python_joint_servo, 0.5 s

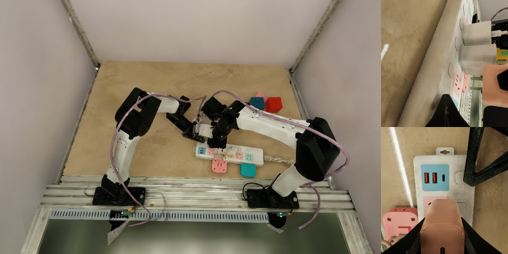R joints 47 93 66 -54 -7 -35, 204 -61 90, 2 19 -98, 99 -14 -1, 27. L joints -32 130 81 -46 68 18, 243 -27 39, -52 -77 -37, -37 -19 91, 0. Camera -157 41 838, 51 -1 -86, 1 -100 2
right.servo_j([0.819, 1.619, 1.154, -0.947, -0.118, -0.617])
right.gripper.move(0.027)
left.servo_j([-0.557, 2.276, 1.409, -0.809, 1.188, 0.314])
left.gripper.move(0.000)

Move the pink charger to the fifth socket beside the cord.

right.servo_j([0.819, 1.595, 1.276, -1.099, -0.119, -0.626])
right.gripper.move(0.000)
left.servo_j([-0.559, 2.272, 1.406, -0.810, 1.103, 0.286])
